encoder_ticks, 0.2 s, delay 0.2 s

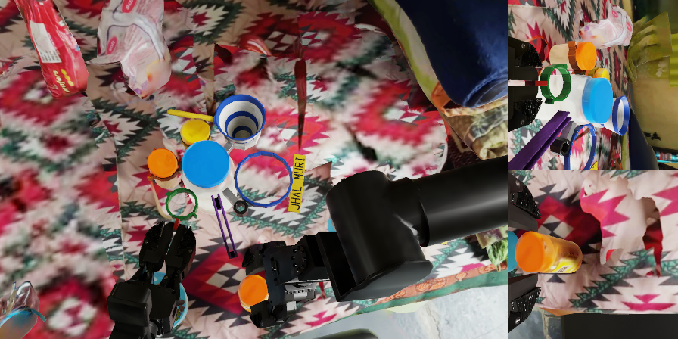R joints -66 -42 94 -131 111 -61 12, 237 -8 67, 2 40 -91, -100 9 1, 51. L joints -23 65 -84 -128 42 -9 47, 351 94 125, 84 -38 -38, -42 -91 -2, 6. Camera 158 6 865, 34 -8 -94, -23 -97 0
1295,1569,3119,559,3307,1352,2186,51,1783,2788,1090,592,2530,1949,2578,6

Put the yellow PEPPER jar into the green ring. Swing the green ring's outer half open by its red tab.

1284,1566,3105,547,3277,1338,2197,10,1773,2821,1091,597,2535,1936,2509,0
